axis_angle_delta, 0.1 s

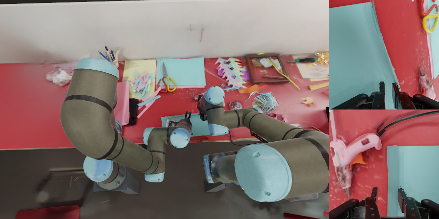R 314 -153 47, 26 2 -97, -96 -9 -26, 36. L 264 -78 38, 61 -22 -77, 72 -26 64, 15. Camera -172 45 1017, 46 0 -89, -3 -100 -1

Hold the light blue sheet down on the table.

right position: 0.0 0.0 -0.4; gripper: 3.6
left position: 0.1 0.0 -0.3; rotation: 0.35 -0.78 0.51 0.1; gripper: 1.5
